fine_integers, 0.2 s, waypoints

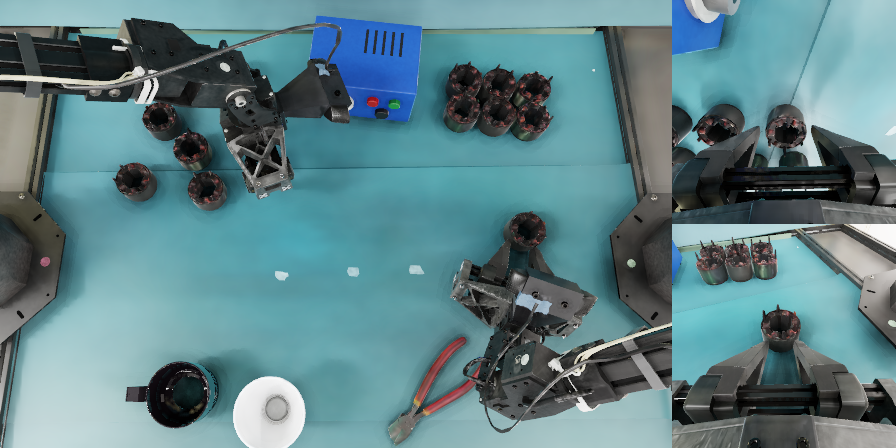R 22 -245 19, 87 -32 -38, -34 -94 1, 30. L 148 103 30, 0 -1 -100, -94 -34 0, 63. Camera -129 3 677, 28 0 -96, 0 -100 0
2217,-24514,1898,24239,-4122,16142,2984,14773,10337,2955,25639,-17978,179,6327

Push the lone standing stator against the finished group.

1954,-24326,2031,24439,-4039,16103,2768,14723,10308,3009,25601,-18010,159,6420
